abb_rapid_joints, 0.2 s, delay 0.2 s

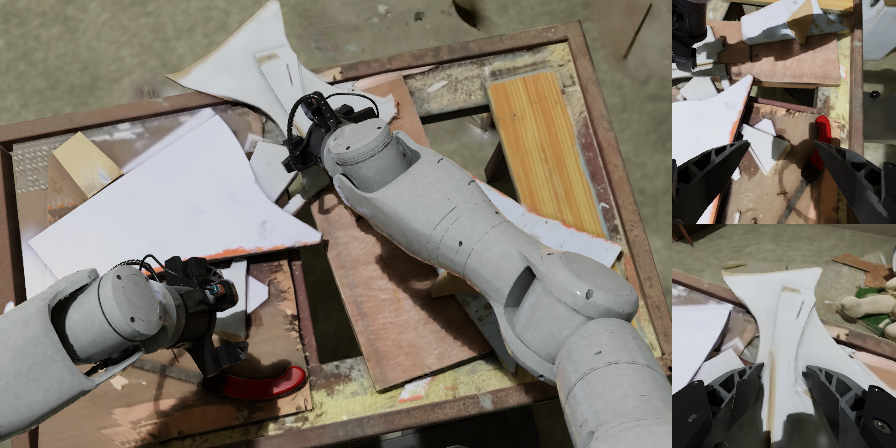R joints -54 -79 31 -49 50 26 -12, 558 -41 36, 58 23 -78, 37 -93 0, 51. L joints 29 -27 12 -113 -36 33 -21, 291 114 130, 7 -42 -90, -99 -17 0, 78. Camera 98 13 1205, 26 -5 -97, -19 -98 0
T_ROB_R: MoveAbsJ [-53.5,-78.8,31.4,-48.8,50.1,26.4,-11.6], vmax, fine, tool0;
T_ROB_R: g_MoveTo 50.8;
T_ROB_L: MoveAbsJ [29.1,-27.2,12.5,-112.8,-36.1,32.8,-21.3], vmax, fine, tool0;
T_ROB_L: g_MoveTo 78.0;

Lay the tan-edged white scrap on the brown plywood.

T_ROB_R: MoveAbsJ [-53.4,-78.6,31.2,-48.8,49.9,26.4,-11.1], vmax, fine, tool0;
T_ROB_R: g_MoveTo 10.7;
T_ROB_L: g_MoveTo 78.8;
